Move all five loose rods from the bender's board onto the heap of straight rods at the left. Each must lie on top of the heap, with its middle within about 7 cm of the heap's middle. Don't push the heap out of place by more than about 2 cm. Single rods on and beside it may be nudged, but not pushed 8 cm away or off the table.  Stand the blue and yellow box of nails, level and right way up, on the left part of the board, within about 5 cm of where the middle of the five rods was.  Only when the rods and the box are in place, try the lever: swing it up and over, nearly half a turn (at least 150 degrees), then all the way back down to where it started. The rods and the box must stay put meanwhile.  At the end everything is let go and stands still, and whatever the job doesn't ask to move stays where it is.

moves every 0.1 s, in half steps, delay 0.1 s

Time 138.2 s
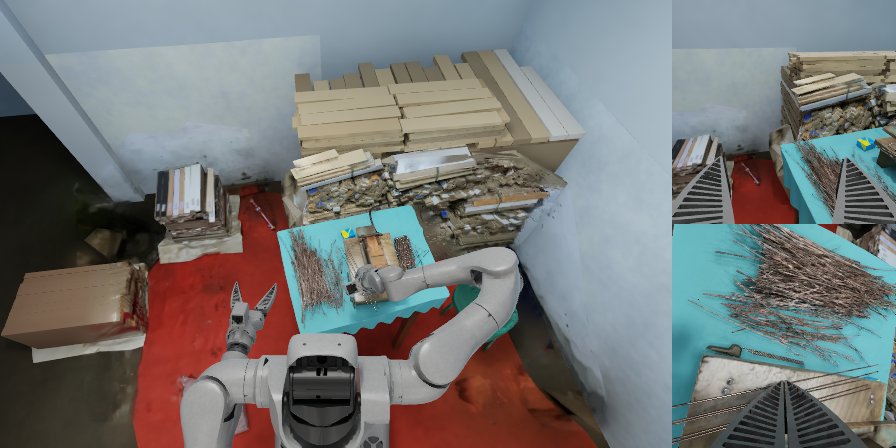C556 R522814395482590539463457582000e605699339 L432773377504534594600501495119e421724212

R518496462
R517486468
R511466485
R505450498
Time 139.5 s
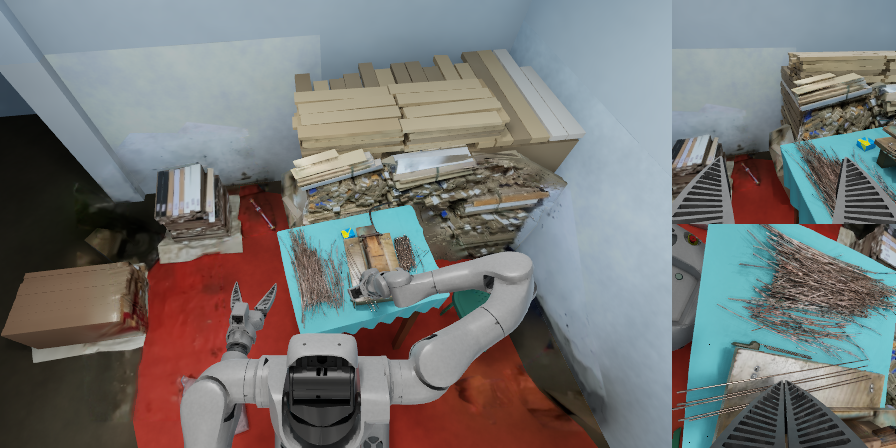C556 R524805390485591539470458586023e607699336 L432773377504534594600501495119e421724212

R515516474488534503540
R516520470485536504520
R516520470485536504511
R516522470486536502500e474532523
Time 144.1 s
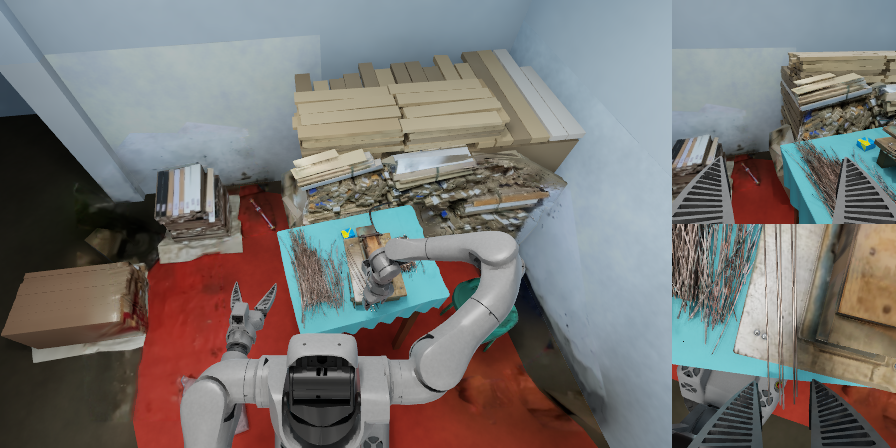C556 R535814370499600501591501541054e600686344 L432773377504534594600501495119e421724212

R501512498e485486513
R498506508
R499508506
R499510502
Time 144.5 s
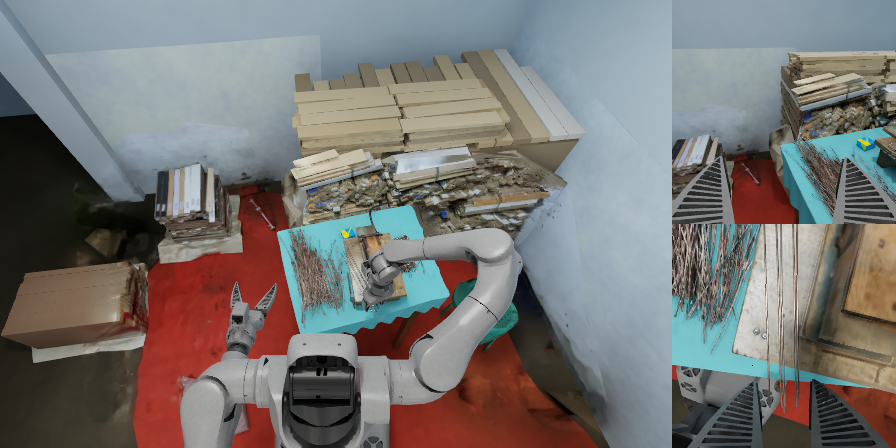C556 R535816370499600501591501541054e599684345 L432773377504534594600501495119e421724212

R499508497
R501504498
hold
hold
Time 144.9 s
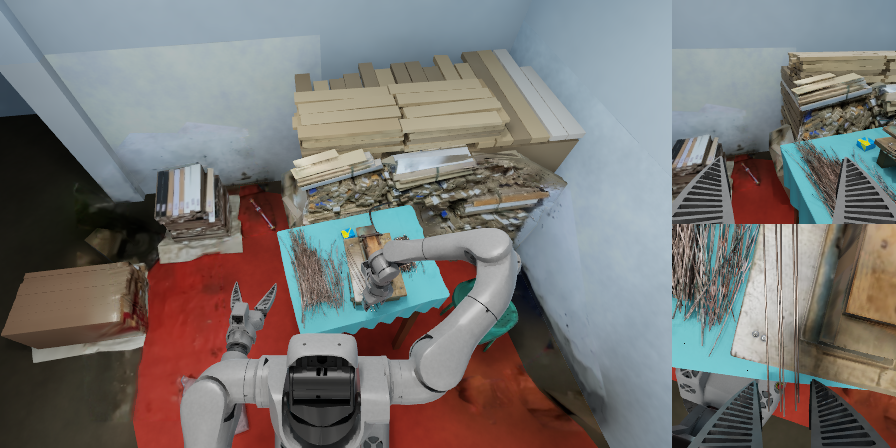C556 R535817370499600501591501540054e598685346 L432773377504534594600501495119e421724212

hold
R501502498498500499460
R501500498498500499460
R500500496498500499478
hold
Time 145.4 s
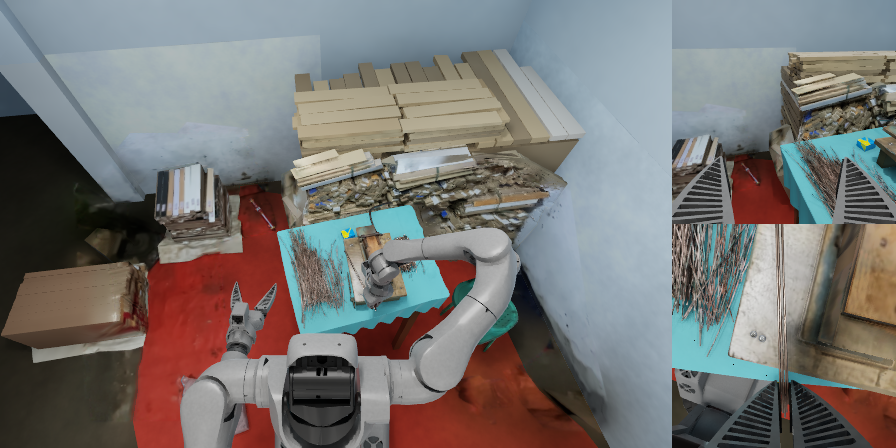C556 R535817370499600500592501540011e598685346 L432773377504534594600501495119e421724212

hold
hold
hold
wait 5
R499500502500500500495
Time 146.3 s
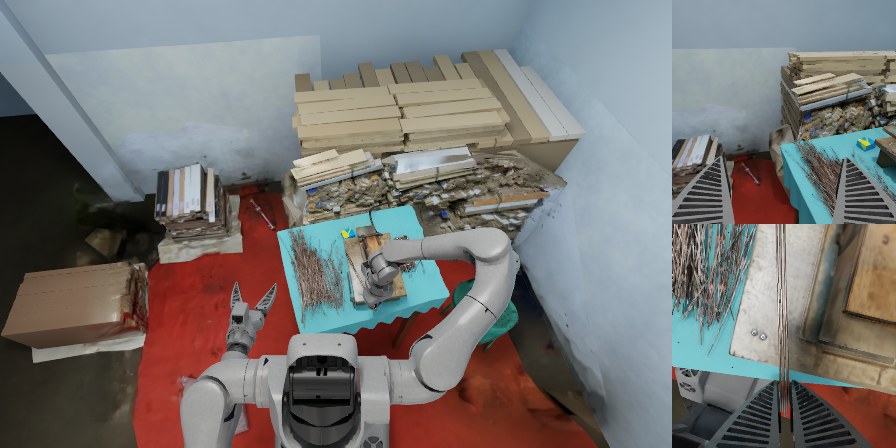C556 R535817370499600500592501540012e598685346 L432773377504534594600501495119e421724212

R499500502500500500495
R498500499500500500495
R498500499500500500495
R500500500500500500495
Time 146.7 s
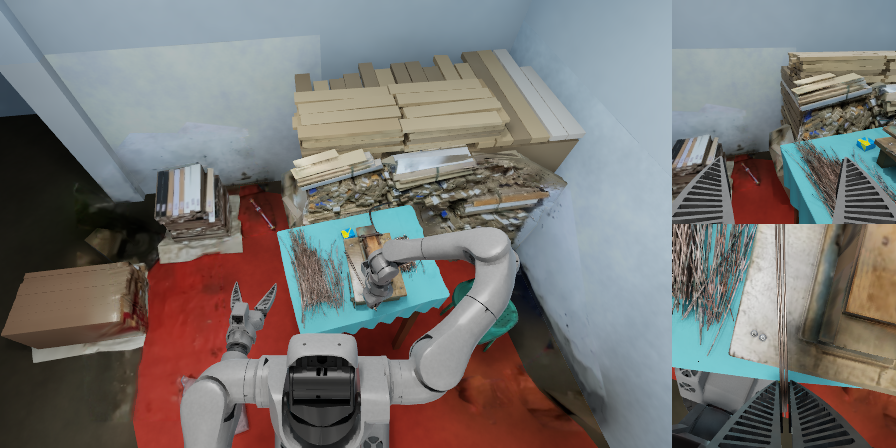C556 R535817370499600500592501540007e598685346 L432773377504534594600501495119e421724212

R500500500500500500495
R500500500500500500508
hold
hold
hold
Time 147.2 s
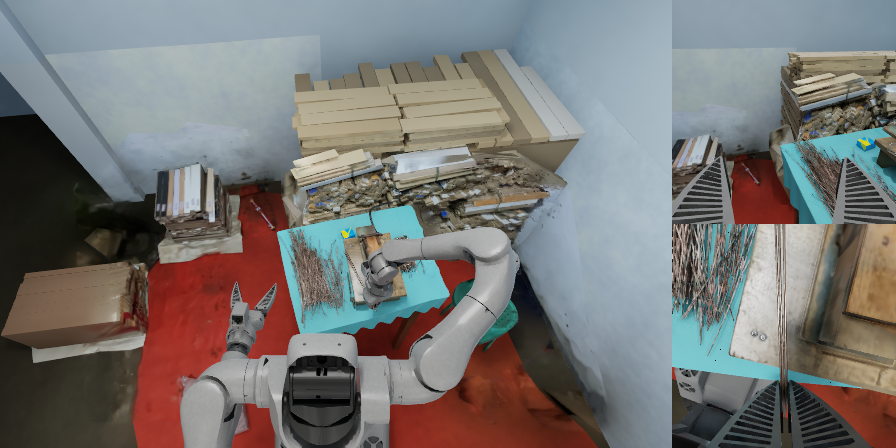C556 R535817370499600500592501540007e598685346 L432773377504534594600501495119e421724212

R500490500
R498478499501500503500
R499458502
R500444504
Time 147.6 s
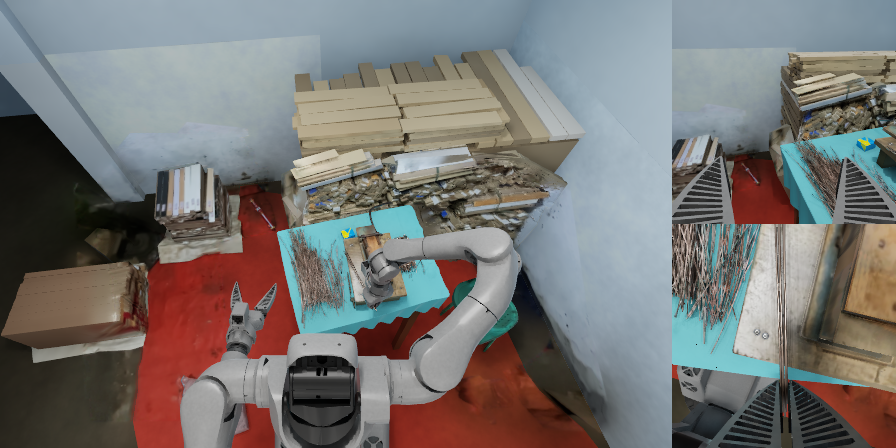C556 R534813370498600500592502540007e599683345 L432773377504534594600501495119e421724212

R502460505
R501484507e496482498
R501496503e495488502
hold
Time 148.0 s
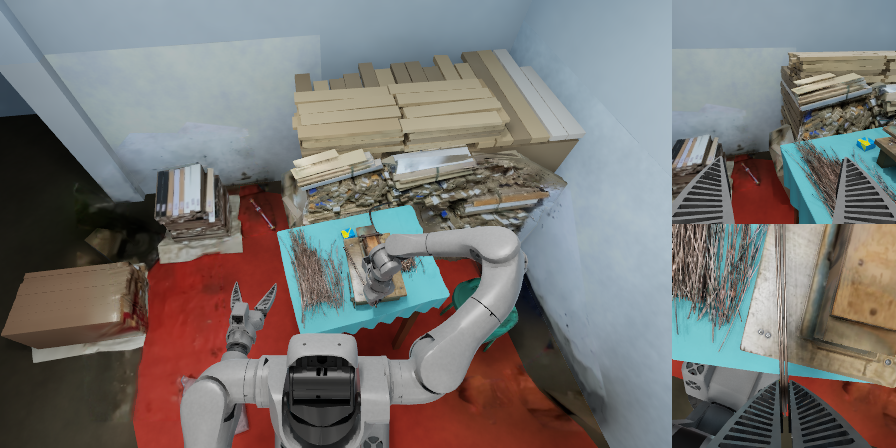C556 R534808370498600500591502541007e599680344 L432773377504534594600501495119e421724212

hold
hold
hold
hold
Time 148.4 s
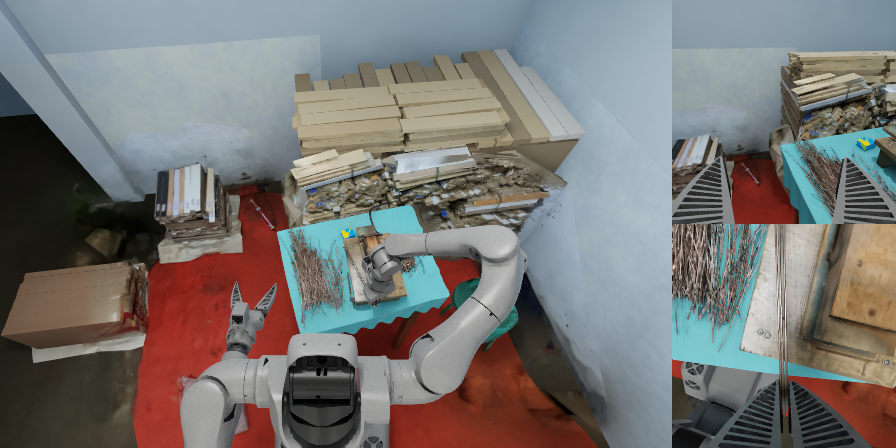C556 R535808370498600500591501540007e598679345 L432773377504534594600501495119e421724212

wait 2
R471500504501504498500
R441498508501508498500
R439500511500508500500
R440502510500508500500
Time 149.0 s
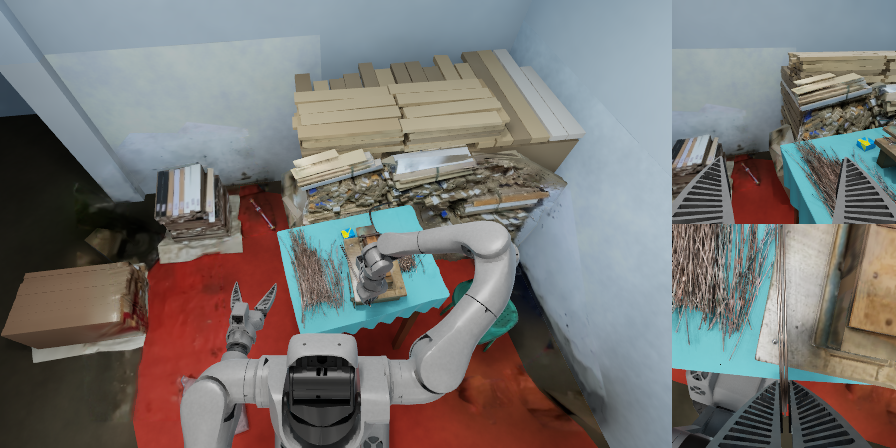C556 R526808371498600500593501536008e593678349 L432773377504534594600501495119e421724212

R433502511501510498500e442494539
R441502508501508498500e444492534
R440502514501506498500
R431504514500508500500
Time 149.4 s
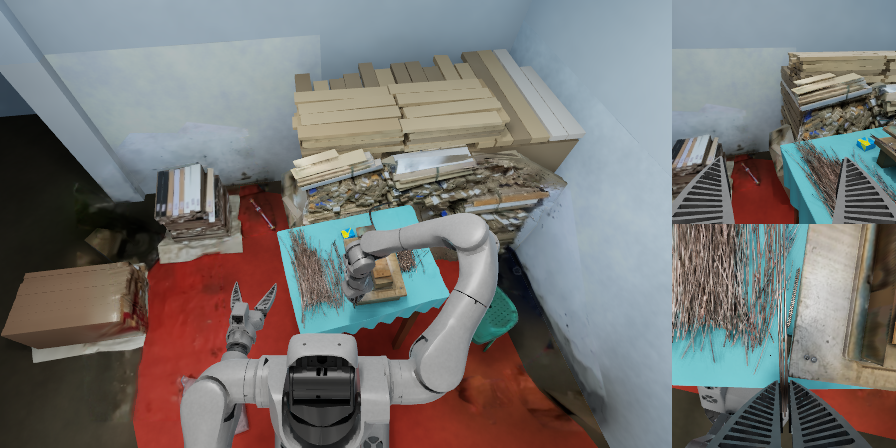C556 R514808374499600500596501529008e583678355 L432773377504534594600501495119e421724212

R439506511
R442514510500504500500
R435518516500506500500
R440518514
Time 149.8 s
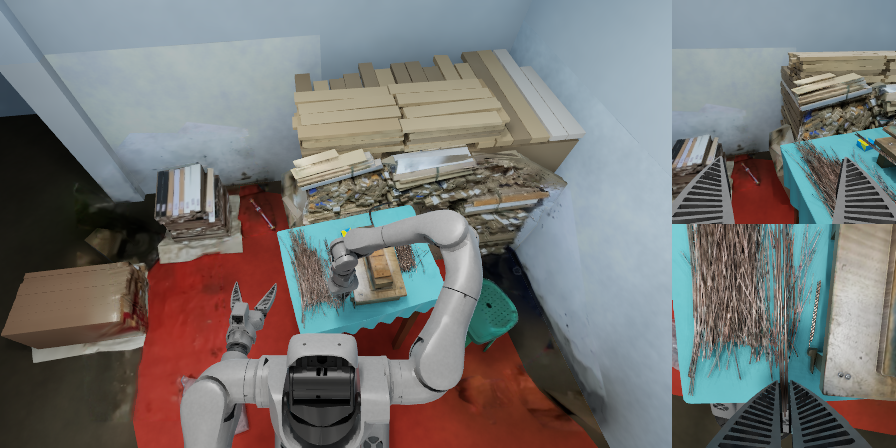C556 R502809377499600501597501524008e573682360 L432773377504534594600501495119e421724212

R444524516
R441530519
R448528513498500499500
R448532511
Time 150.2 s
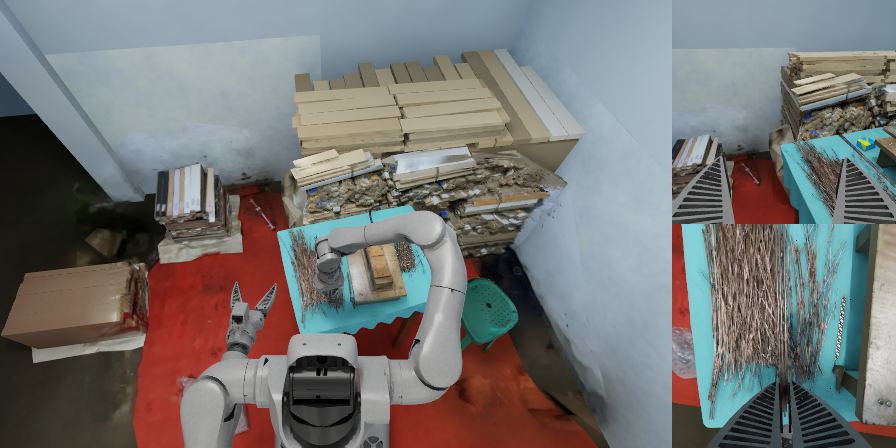C556 R491814382499600501597501523008e563688364 L432773377504534594600501495119e421724212

R448536513
R452534508
R469522501
R482522496e489538499
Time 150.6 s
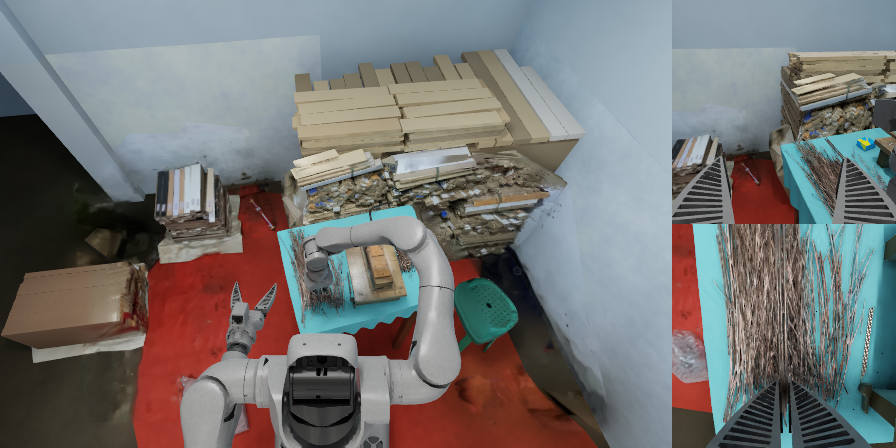C556 R483820385499600501597501523008e555696365 L432773377504534594600501495119e421724212

R488526497e495540497
R493532497
R493524497
R491520496
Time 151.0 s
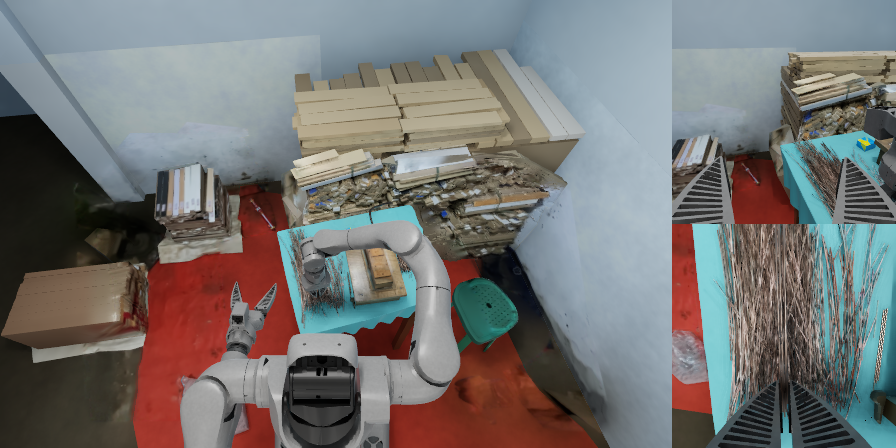C556 R481824385499600501597501523008e553701365 L432773377504534594600501495119e421724212

R495516497
R497514496
R497514496
R497514496
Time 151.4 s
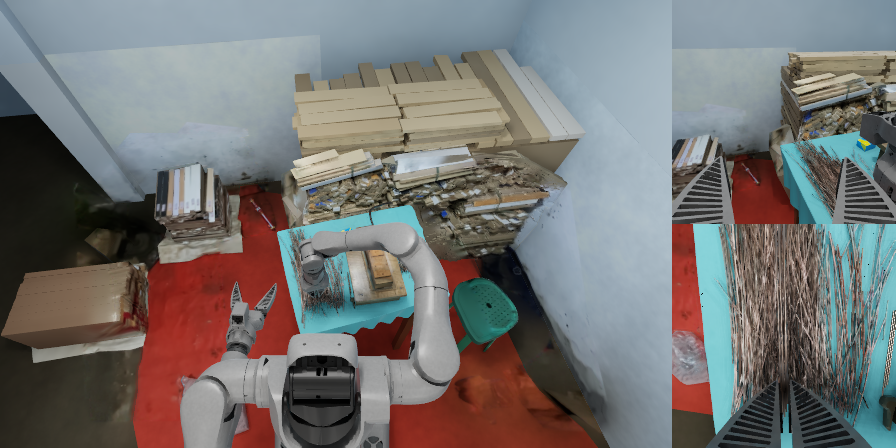C556 R480826386499600501597501523008e552703365 L432773377504534594600501495119e421724212

R499514497
R499512497
R500508496
R500504496e505512498
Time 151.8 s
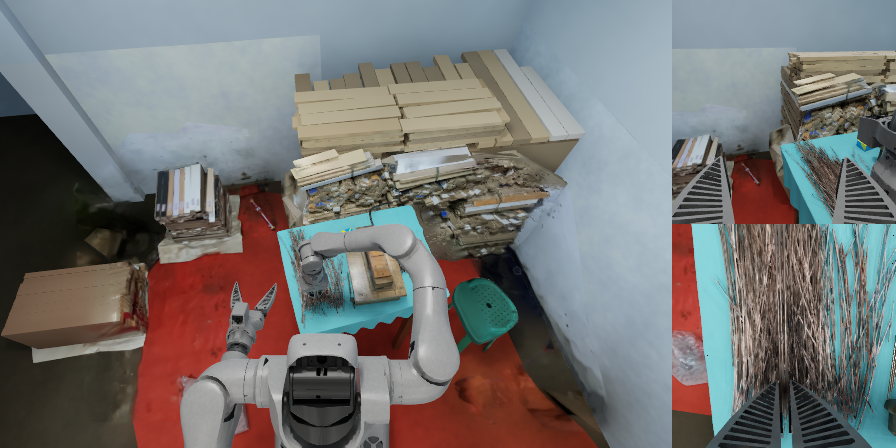C556 R479828386499600501597501523008e551704364 L432773377504534594600501495119e421724212

R502504496e505510498
R500502496
hold
hold
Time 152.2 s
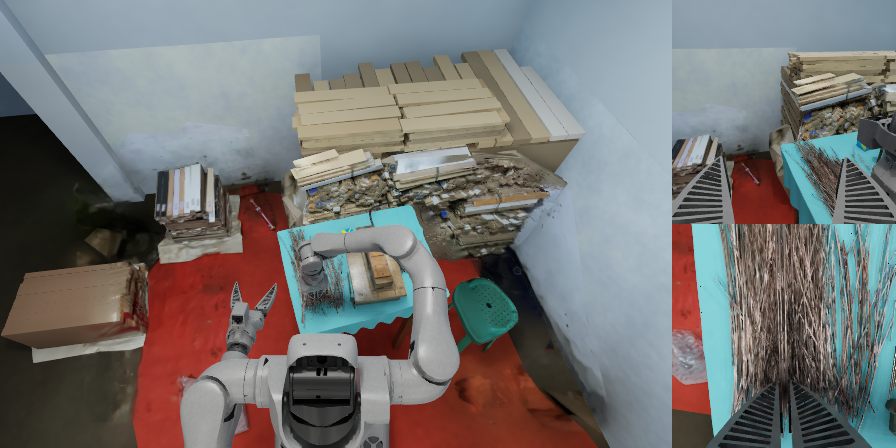C556 R479828385499600500597501523008e551705364 L432773377504534594600501495119e421724212

hold
hold
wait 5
R500500500500500500540
R500500500500500500540
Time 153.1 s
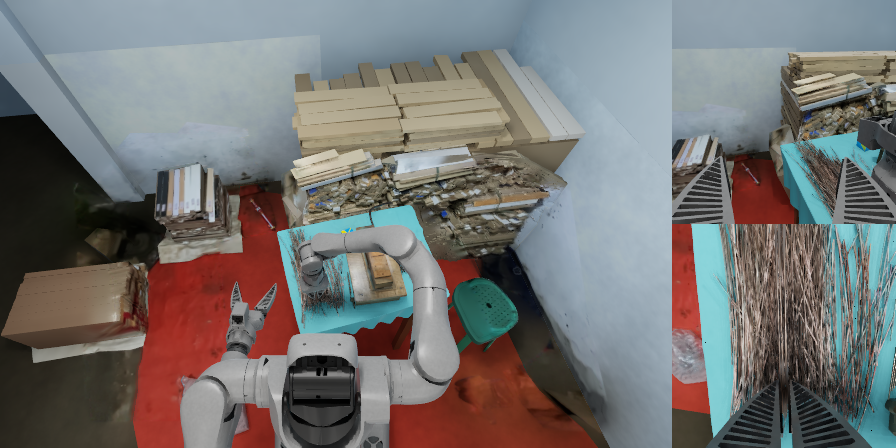C556 R480828385499600500597501524023e551706364 L432773377504534594600501495119e421724212

R500500500500500500540
R500500500500500500540
R500500500500500500540
R500500500500500500540
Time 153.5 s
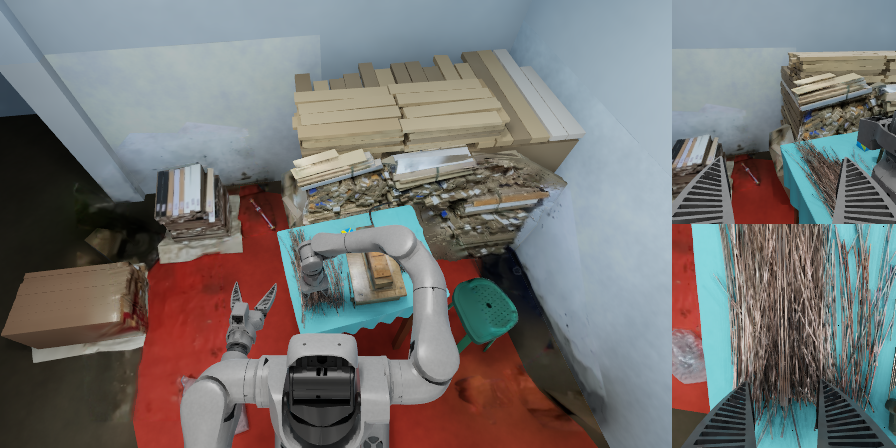C556 R480828385499600500597501524085e551706364 L432773377504534594600501495119e421724212

R500500500500500500532
R500500500500500500518
R500500500500500500506
hold
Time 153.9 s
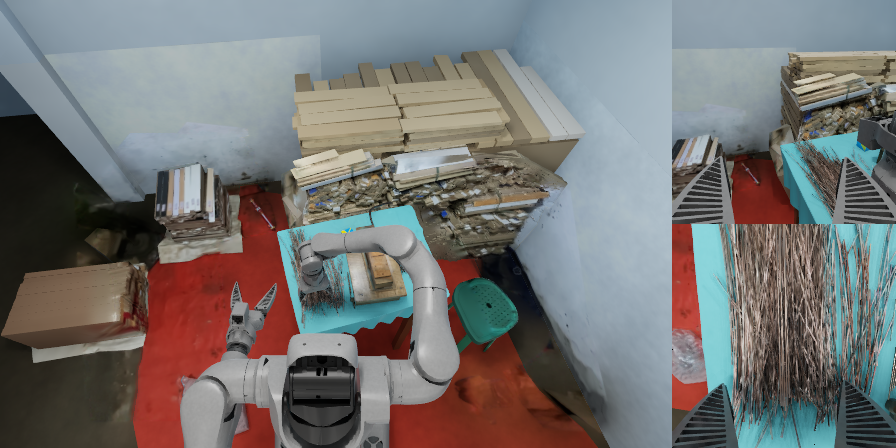C556 R480828385499600500597501524115e552704364 L432773377504534594600501495119e421724212

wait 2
R500458509503502499500
R501418516504502500500
R504430548513506501500
R510466573520508500500
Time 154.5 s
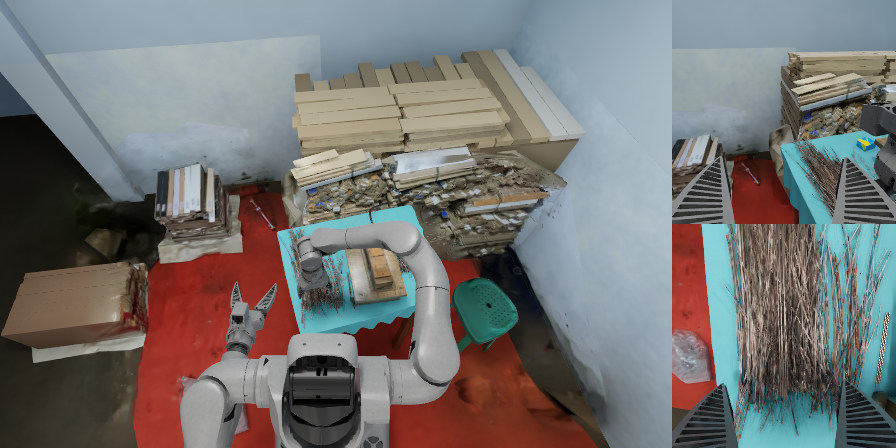C556 R480818389499600503597500522115e553700365 L432773377504534594600501495119e421724212

R510486578520508500500
R511492576520510500500
R512494578521510499500
R513494577521510499500
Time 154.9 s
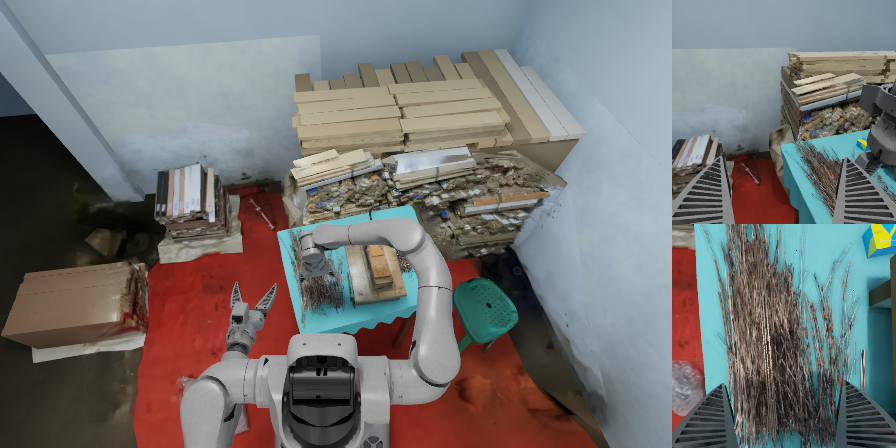C556 R482816404500599517599497517115e554698365 L432773377504534594600501495119e421724212

R510494578520510500500e500510500
R510496578520510500500e498512499
R510498573518510500500
R510498573518508500500
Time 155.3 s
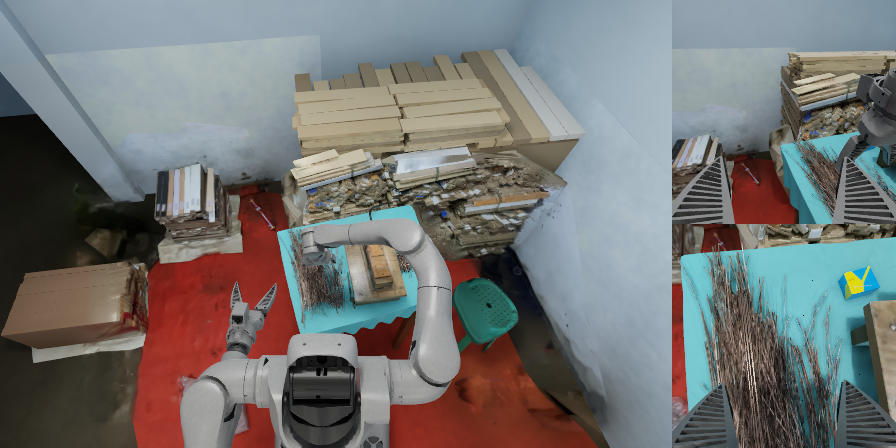C556 R484815419501595530599495510115e554699365 L432773377504534594600501495119e421724212

R510498573518508500500
R511500571518508500500
R508500572520508500500
R510500573520510500500
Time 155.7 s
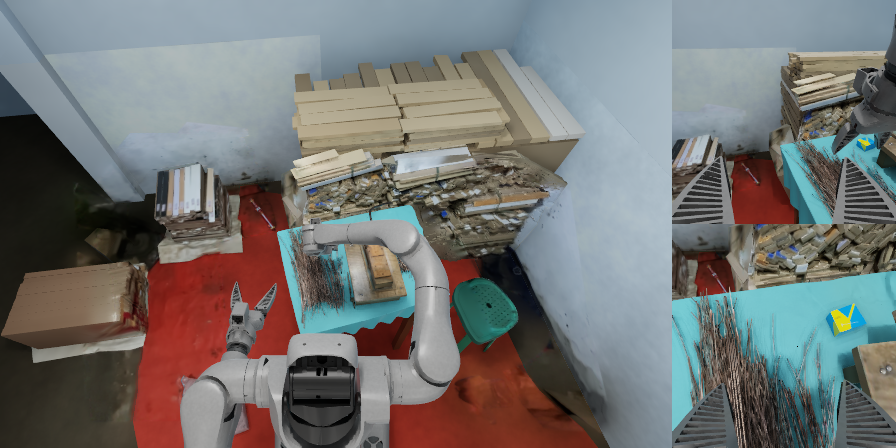C556 R485814434503591542600494504115e551701365 L432773377504534594600501495119e421724212

R508498572518510500500
R508498572518508500500
R508500572520508500500
R509500570520508500500
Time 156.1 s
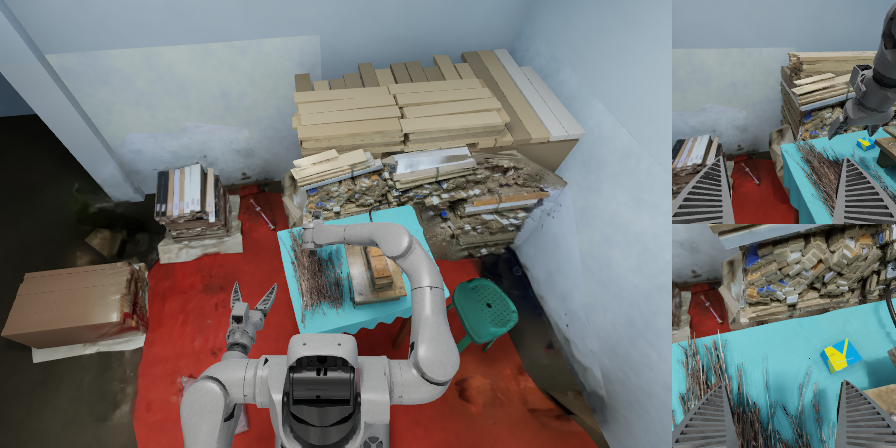C556 R487813449507584554600494497115e548705364 L432773377504534594600501495119e421724212

R509500570518508500500
R511502571518508500500
R509502570520508500500
R521518559515506501500
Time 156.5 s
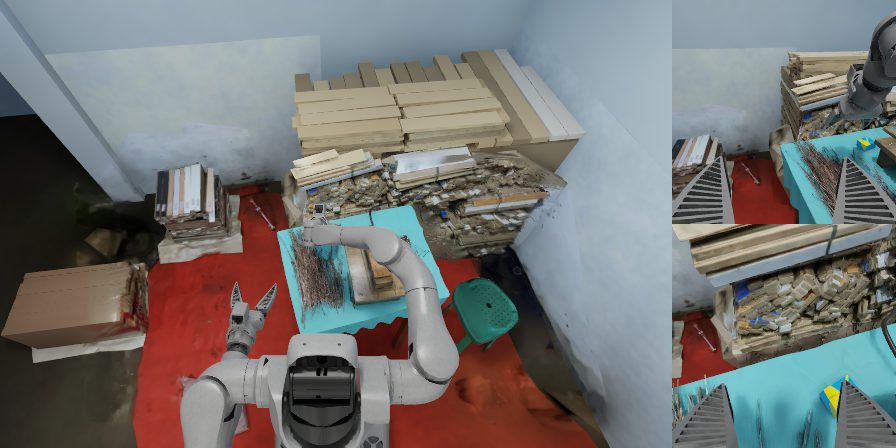C556 R490812464510576564599494491115e544712363 L432773377504534594600501495119e421724212

R533532548511506501500
R539536540509504500500
R523526522
R520524509
